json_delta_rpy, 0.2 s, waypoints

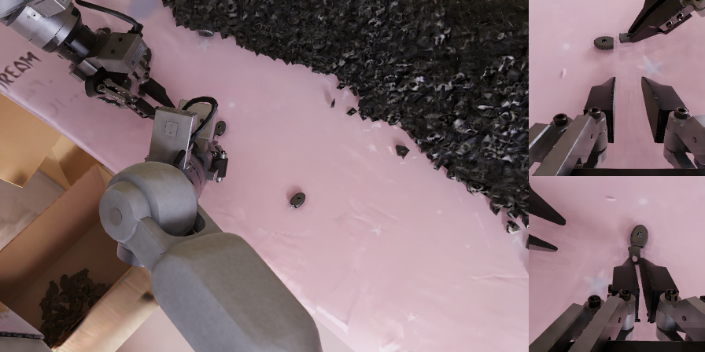R 484 124 20, 63 27 -73, 38 -92 -1, 8. L 478 193 41, 18 -71 -68, -97 -24 -1, 23. Camera 88 -255 973, 37 27 -89, 58 -81 0

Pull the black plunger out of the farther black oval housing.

{"right": {"position": {"x": 0.5, "y": -1.6, "z": 1.3}, "rotation": {"roll": -0.5, "pitch": -0.5, "yaw": 9.4}, "grip": 0.03}, "left": {"position": {"x": 0.4, "y": -4.9, "z": 0.0}, "rotation": {"roll": 0.1, "pitch": 0.0, "yaw": -0.9}, "grip": 0.23}}
